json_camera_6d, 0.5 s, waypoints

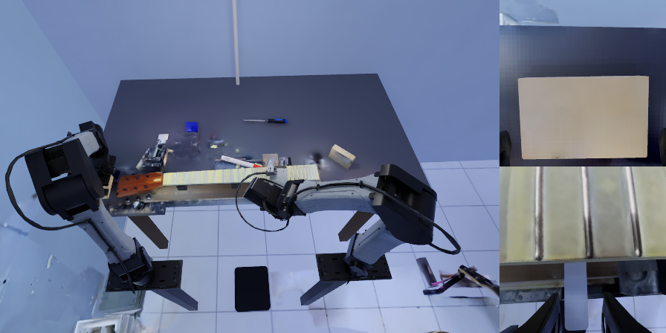R 81 91 872, 0 -9 100, 100 -2 -1, 29. L -507 57 917, -35 54 77, -8 -83 55, 98. Camera 838, 0 -55 -84
{"right": {"position": [0.081, 0.091, 0.872], "rotation": [-0.017, -0.996, -0.092, 1.000, -0.016, -0.006], "gripper": 0.029}, "left": {"position": [-0.507, 0.057, 0.917], "rotation": [-0.933, -0.132, -0.334, -0.078, -0.833, 0.548], "gripper": 0.098}}

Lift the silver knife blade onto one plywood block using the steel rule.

{"right": {"position": [0.077, 0.093, 0.879], "rotation": [-0.009, -0.996, -0.091, 1.000, -0.010, 0.016], "gripper": 0.029}, "left": {"position": [-0.504, 0.069, 0.931], "rotation": [-0.936, -0.136, -0.326, -0.070, -0.833, 0.549], "gripper": 0.098}}
